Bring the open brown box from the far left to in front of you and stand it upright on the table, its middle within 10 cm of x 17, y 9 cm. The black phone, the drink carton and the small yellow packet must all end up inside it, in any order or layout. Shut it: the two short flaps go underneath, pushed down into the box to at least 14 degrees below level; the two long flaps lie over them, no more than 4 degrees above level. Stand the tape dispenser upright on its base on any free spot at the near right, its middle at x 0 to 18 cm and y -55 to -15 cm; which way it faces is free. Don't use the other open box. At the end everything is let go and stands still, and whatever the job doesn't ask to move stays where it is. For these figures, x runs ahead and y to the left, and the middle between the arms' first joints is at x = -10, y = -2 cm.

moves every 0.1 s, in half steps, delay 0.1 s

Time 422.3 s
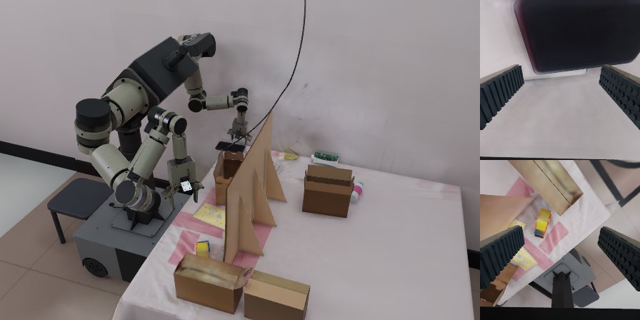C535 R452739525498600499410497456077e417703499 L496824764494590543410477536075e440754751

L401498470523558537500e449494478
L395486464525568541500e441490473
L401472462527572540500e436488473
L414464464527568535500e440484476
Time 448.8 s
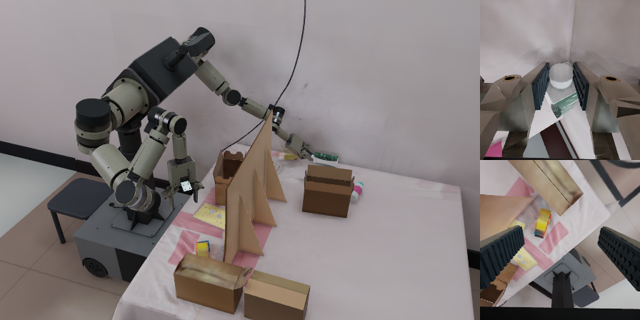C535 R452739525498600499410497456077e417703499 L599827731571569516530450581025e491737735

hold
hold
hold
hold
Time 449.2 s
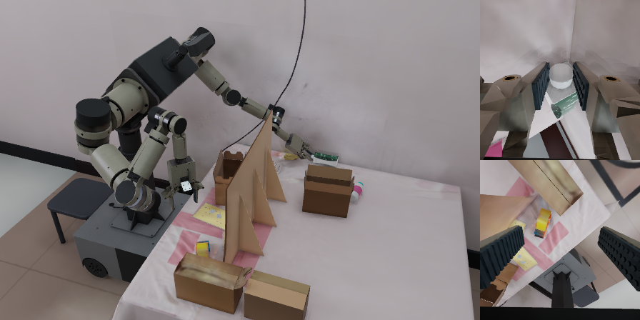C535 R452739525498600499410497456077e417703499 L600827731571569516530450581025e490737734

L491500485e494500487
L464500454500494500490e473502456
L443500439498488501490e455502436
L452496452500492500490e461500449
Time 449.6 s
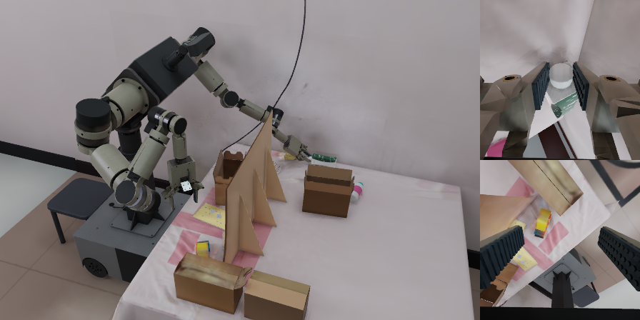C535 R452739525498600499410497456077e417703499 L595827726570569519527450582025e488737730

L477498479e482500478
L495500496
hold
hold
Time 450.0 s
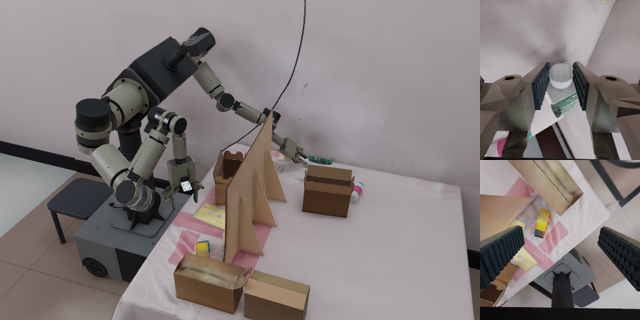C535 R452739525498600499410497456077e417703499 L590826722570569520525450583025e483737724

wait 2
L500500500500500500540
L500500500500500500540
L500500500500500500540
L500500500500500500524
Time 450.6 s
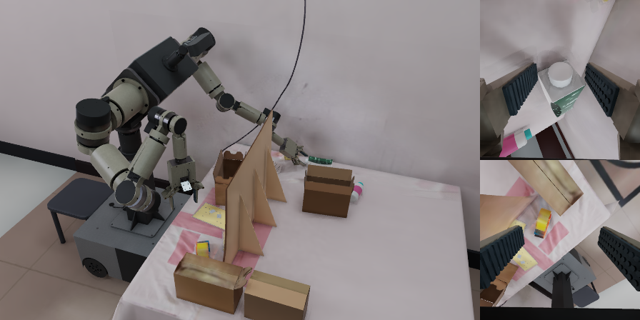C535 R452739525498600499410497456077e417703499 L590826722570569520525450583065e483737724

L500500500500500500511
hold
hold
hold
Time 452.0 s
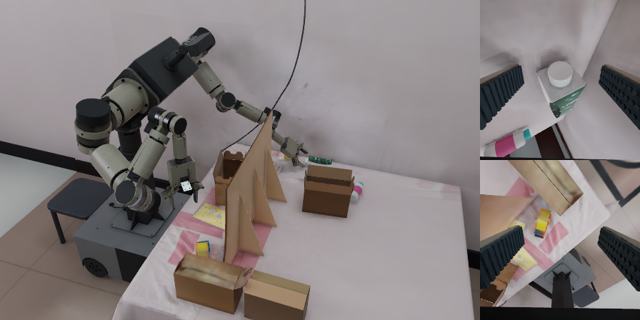C535 R452739525498600499410497456077e417703499 L591827721568571518526453585075e485736724

L515496498485496507500e521484499
L516496495484498508500e522482501
L518496496483498506500e524482501
L517496494483496506500e525482503
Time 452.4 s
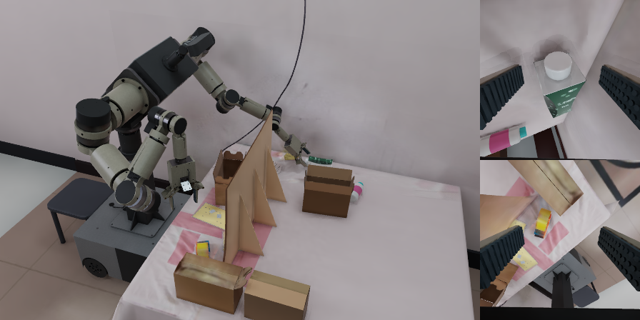C535 R452739525498600499410497456077e417703499 L594826721563576512527464590075e489733724

L516496495481496507500e525482506
L515498498482496504500e522482505
L512500497480496503500e521484503
L508502495483496503500e518486503
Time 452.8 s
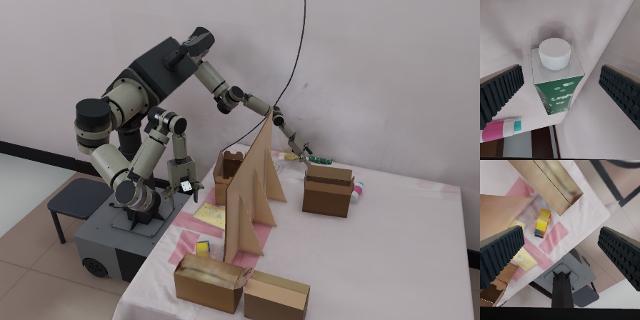C535 R452739525498600499410497456077e417703499 L598826720560580501526480595075e494729725

L505504497486496504500e518486506
L504504495485498502500e515488505
L501506497488496503500e511492503
L497508495492496503500e511492503
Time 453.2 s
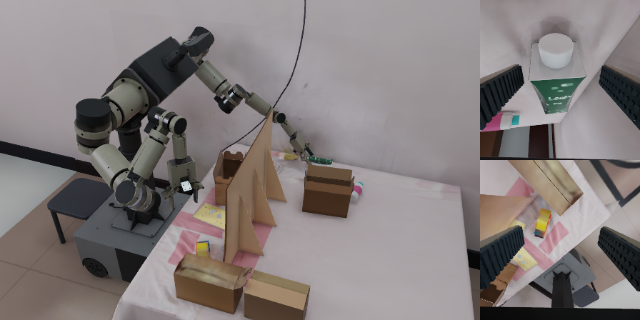C535 R452739525498600499410497456077e417703499 L598827720558581495524489597075e497727726

L500504496494498501500e507494500
L499502494e503498501
Le500500500
hold
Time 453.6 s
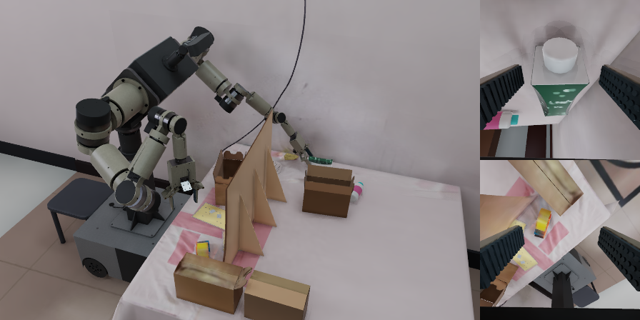C535 R452739525498600499410497456077e417703499 L598828719557582493522492597075e498726727

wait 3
L502500499499500498460
L500500500499500498460
L498500501500500500468
L500500500500500500486
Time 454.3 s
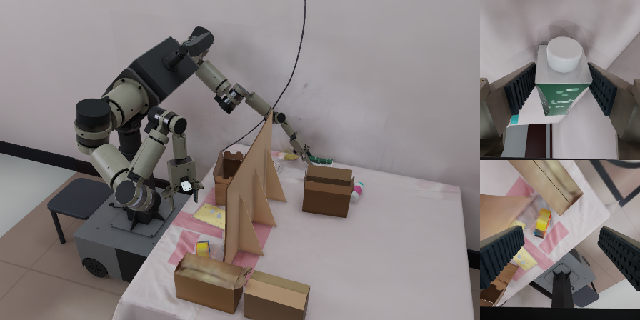C535 R452739525498600499410497456077e417703499 L598827719558581493522493597049e498726727

L500500500500500500488
L500500500500500500488
L500500500500500500489
hold
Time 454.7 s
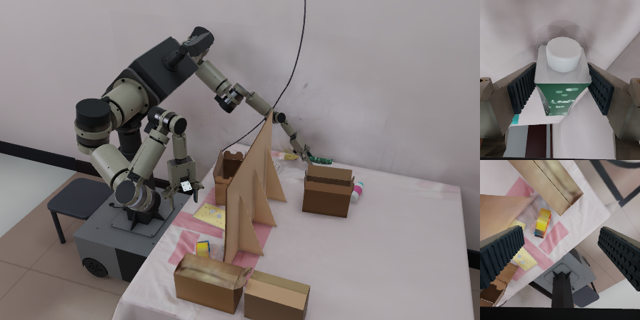C535 R452739525498600499410497456077e417703499 L598827719558581493522492597047e498726726

hold
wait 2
L496500500e495502496
L483498503500500504490e485502479
L478484502e474500462
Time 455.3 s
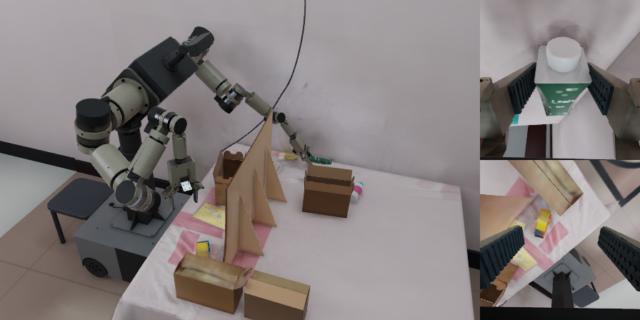C535 R452739525498600499410497456077e417703499 L597827719557582493522493597047e497726725

L485462495e465500451
L496448486500500496490e464498454
L503456486499500494490e474500469
L504480491e488500489
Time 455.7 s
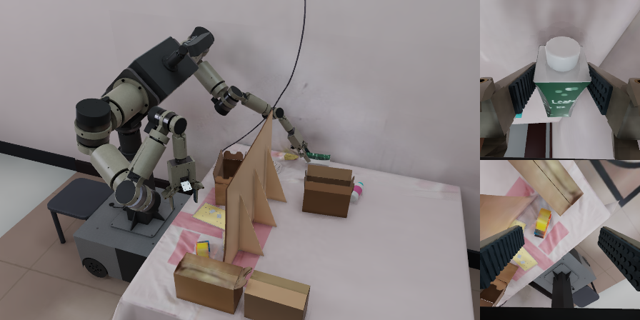C535 R452739525498600499410497456077e417703499 L594820718556582493522493597046e492725717

L502496496
L503498498
L503496498
L503496498
L502498496
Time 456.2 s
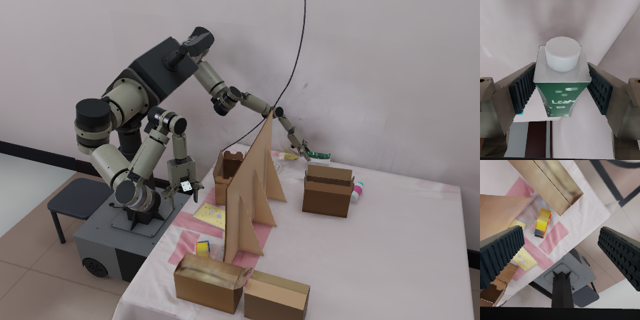C535 R452739525498600499410497456077e417703499 L594819718557582493522493597046e491725716

hold
hold
hold
L498500501500502500490e497502499
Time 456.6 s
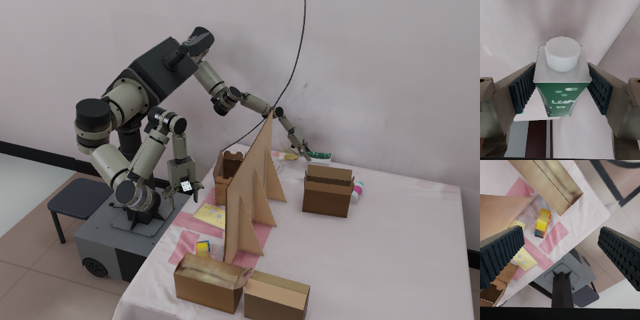C535 R452739525498600499410497456077e417703499 L595819718557582493522493597046e490726716

L492500505504504502490e494504499
L483498511508508505490e492504495
L475496513509512506490e489504493
L468494517512514509490e485506491
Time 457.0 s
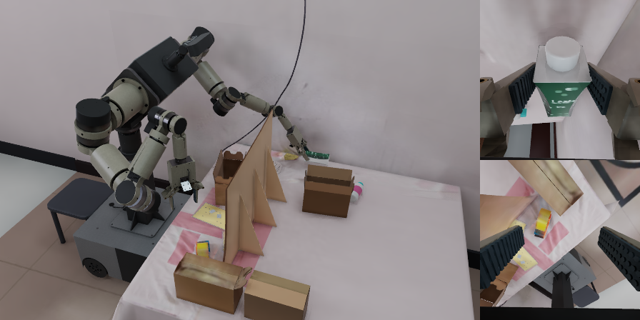C535 R452739525498600499410497456077e417703499 L592818719555583493527490596047e489726715

L462490521516516511490e482506490
L455482526517518513490e478508488
L450474526518518514490e474510488
L446466527520518513490e471510487
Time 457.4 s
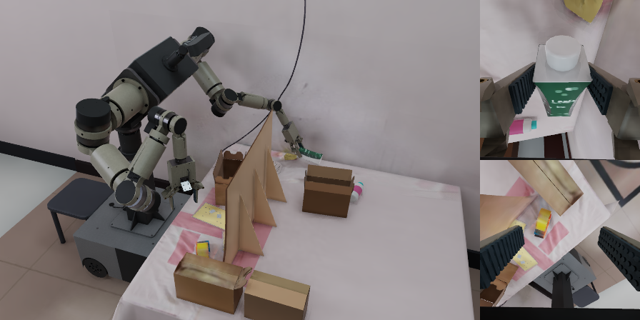C535 R452739525498600499410497456077e417703499 L581815724545589498542481589047e484728712

L442458524520518513490e467510485
L438448517518518514490e468510487
L435438512517516513490e465510486
L429434504516514514490e464510487
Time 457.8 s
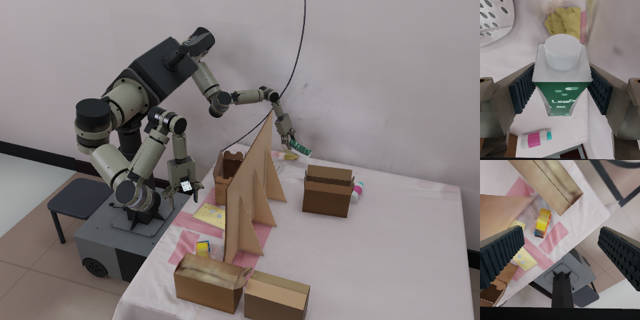C535 R452739525498600499410497456077e417703499 L569805729536593505554475581046e478730710

L424430495513514513490e462510488
L422426487511514510490e460510489
L418426478508512509490e460510489
L413428469505512508490e461510491
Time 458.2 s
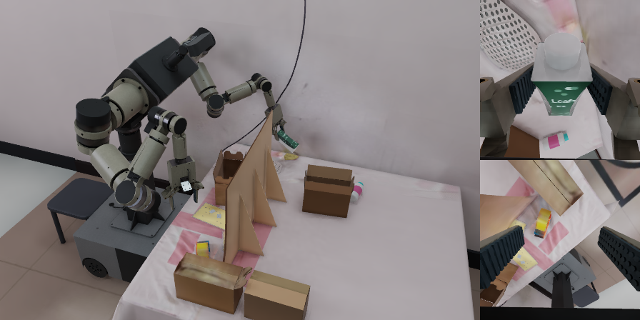C535 R452739525498600499410497456077e417703499 L549788726526596511564474572046e469732707

L414432464504512507490e463510493
L414438459501512506490e465508493
L413444458497512507490e466506495
L414450457496510505490e469506496
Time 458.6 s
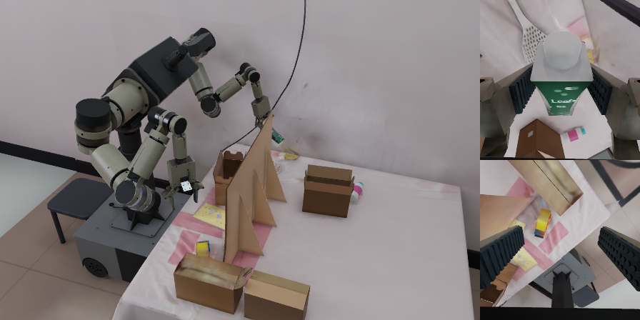C535 R452739525498600499410497456077e417703499 L532776719522597510571476567046e462734705

L422458457495510503490e470506497
L429466462495510503490e475506497
L437472466495510503490e478504499
L448478473494508501490e483504499
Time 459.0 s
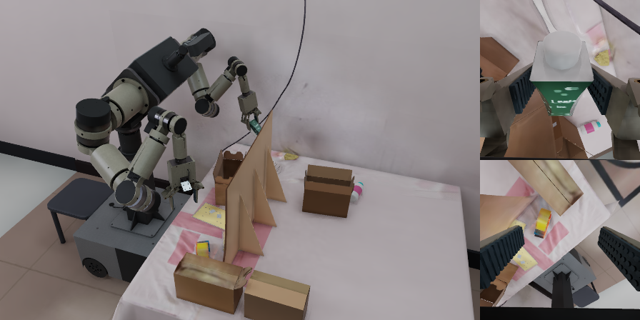C535 R452739525498600499410497456077e417703499 L514767710519598505576482562046e456735705

L462486481496506500490e487502498
L478492488e493500500
L491496494e499500498
hold
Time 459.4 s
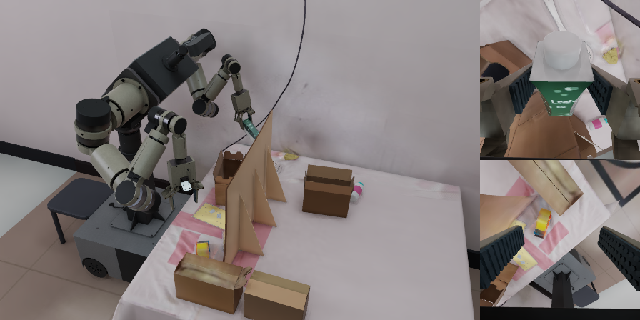C535 R452739525498600499410497456077e417703499 L509765708519598503578483561046e454735705

hold
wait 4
L503498489499508498490e501502502
L504494457500528493490e496506505
L501490422502552487490e486512508
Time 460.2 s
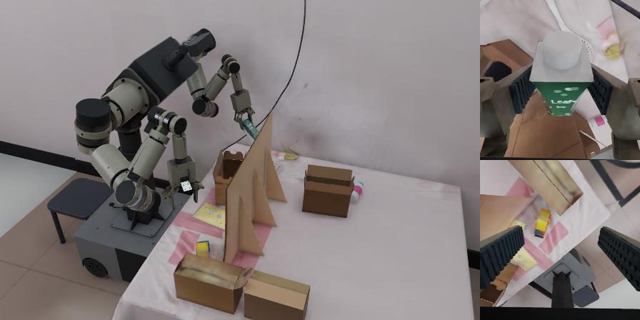C535 R452739525498600499410497456077e417703499 L509764703522598500583481552046e453736705

L486488394501572483490e481514512
L465492378501580483490e479518515
L442502380503580486490e480518517
L429508396505574490490e482516516
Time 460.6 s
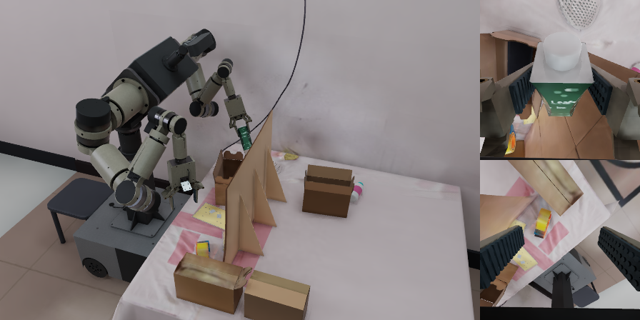C535 R452739525498600499410497456077e417703499 L502762677530594485595470498046e450739708

L431512423506560494490e487512513
L454510456503536498490e491508508
L483504484502514499490e496504505
hold
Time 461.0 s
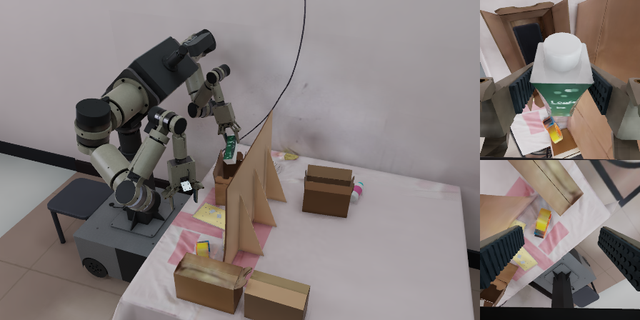C535 R452739525498600499410497456077e417703499 L492764667527594479590468470046e447741710

hold
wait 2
L502508499501498502490e499502503
L503532493503496508490e505506508
L503562489507494515490e513508513
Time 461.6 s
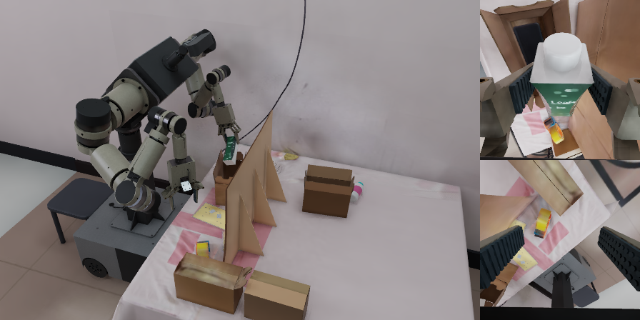C535 R452739525498600499410497456077e417703499 L492767666525595480591470470046e448742711

L499584491508490521490e515510517
L494598494509486525490e519512519
L488604500510484527490e520510518
L484596505510484527490e518508517
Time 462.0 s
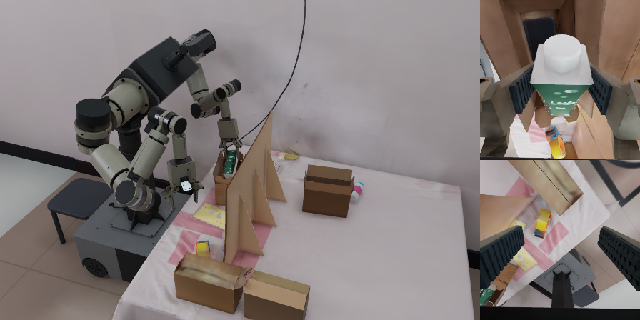C535 R452739525498600499410497456077e417703499 L491787664509599488597489478046e451744714

L483576506508484521490e515506512
L487544506506490513490e510504508
L495516503501498506490e505502504
hold
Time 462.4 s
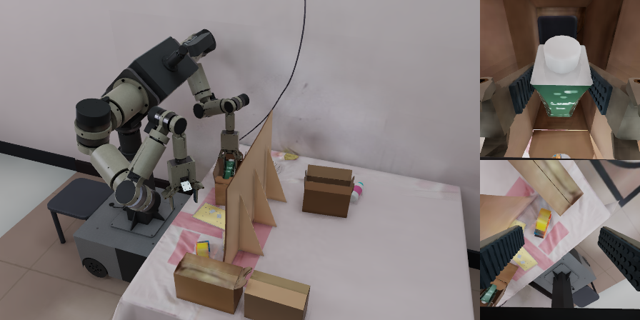C535 R452739525498600499410497456077e417703499 L488798665499600493599500485046e454745716

hold
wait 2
L501512502
L501524502
L499528503
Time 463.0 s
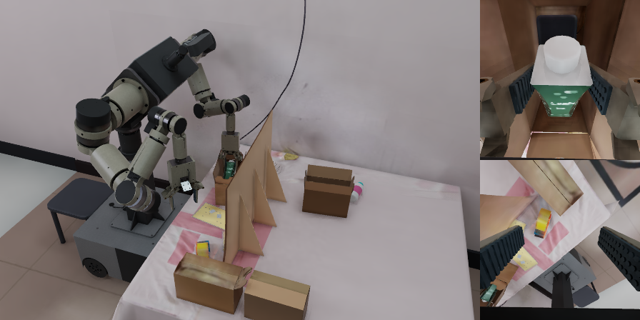C535 R452739525498600499410497456077e417703499 L488800665499600492599500485046e454745717

L499528503
L499518503e513508518
L499518503e516510518
L504526502
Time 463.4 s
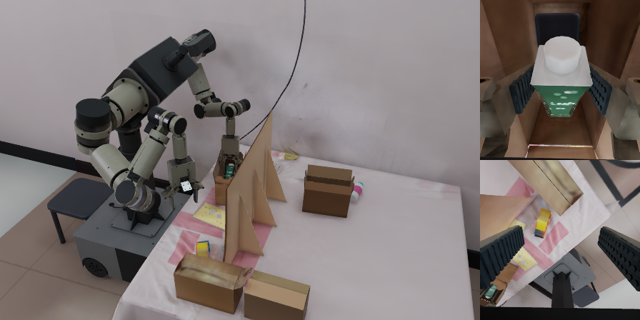C535 R452739525498600499410497456077e417703499 L488805665499600492599500485046e454747720

L501528502
L499528503
L499520503
L498508501500498500514
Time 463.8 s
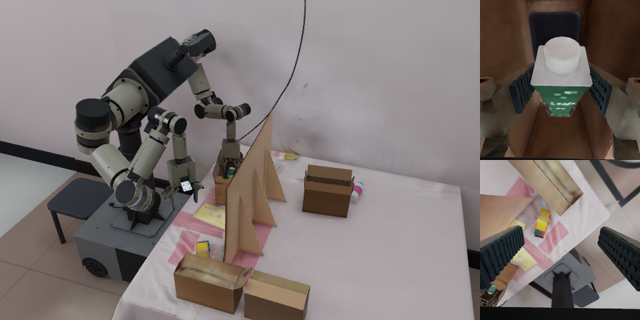C535 R452739525498600499410497456077e417703499 L489810666499600492599500485046e454748722

L498502501500498500510e509502506
L498500501500500500507e510502505
hold
hold
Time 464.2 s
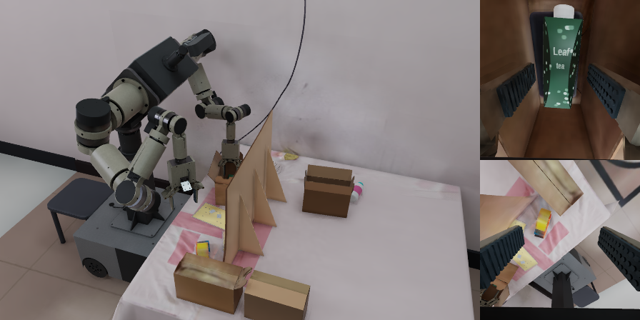C535 R452739525498600499410497456077e417703499 L488811666499600492599500486056e455748723

hold
L500488500
L500476500
L502472499
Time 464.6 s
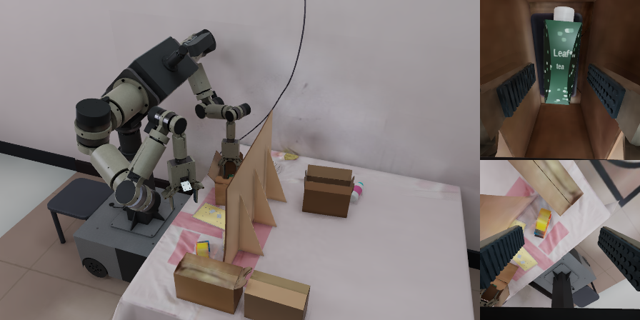C535 R452739525498600499410497456077e417703499 L488809666499600492599500485056e455748722

L502472499
L502480499
L501480497
L500474500e522498501
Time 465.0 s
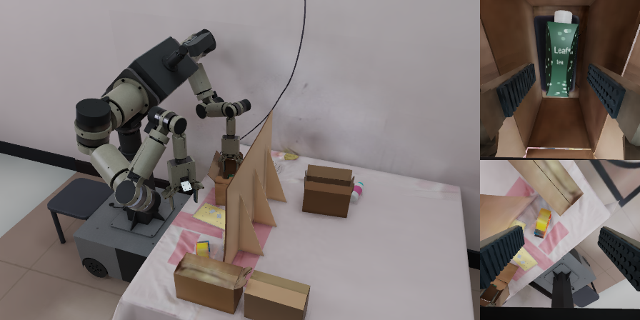C535 R452739525498600499410497456077e417703499 L488803666499600492599500485056e457747721

L500472500e524498501
L504474500
L502482499
L500482496500500500520
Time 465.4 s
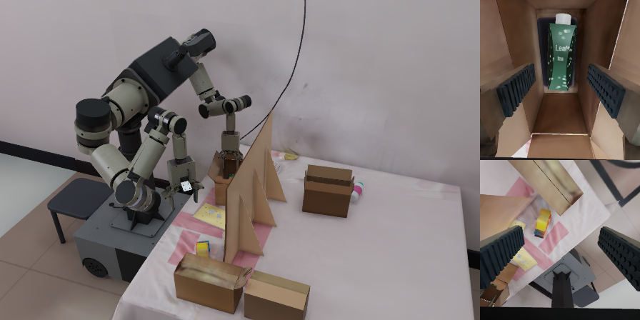C535 R452739525498600499410497456077e417703499 L488798666499600492599500485056e460746720

L498476489500500500520
L499474487500500500515
L499474487
L499474487e523490491
